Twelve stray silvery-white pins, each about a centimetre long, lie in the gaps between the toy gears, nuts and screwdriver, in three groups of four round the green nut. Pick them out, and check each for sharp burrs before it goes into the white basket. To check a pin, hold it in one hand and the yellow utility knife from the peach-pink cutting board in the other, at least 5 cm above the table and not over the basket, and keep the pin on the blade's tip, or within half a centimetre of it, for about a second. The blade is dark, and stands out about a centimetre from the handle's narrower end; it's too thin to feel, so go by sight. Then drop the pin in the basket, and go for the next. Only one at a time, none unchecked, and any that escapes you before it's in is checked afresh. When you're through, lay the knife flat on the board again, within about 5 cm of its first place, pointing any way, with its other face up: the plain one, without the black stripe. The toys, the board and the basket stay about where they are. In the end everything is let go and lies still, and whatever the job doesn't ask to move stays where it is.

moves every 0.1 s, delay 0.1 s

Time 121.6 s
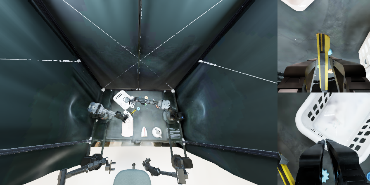C564 R467781342447585505507499600002 L483792315541582540570500428020

R476514525501505503500
R476518524500504502500
R480516521500504502500
R489507514500503501516
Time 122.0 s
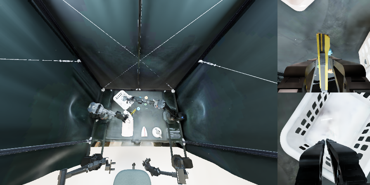C564 R458787349445583508512499599002 L483792315541582540570500428020

R496499508501501501516
R499495505501500501511
R500495504
R500494504
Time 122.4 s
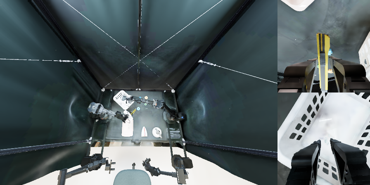C564 R456790351445583508514499599016 L483792315541582540570500428020

R500495504
R501495504
R518479506500504498500
R535463507499507496500
R544460510499508496500
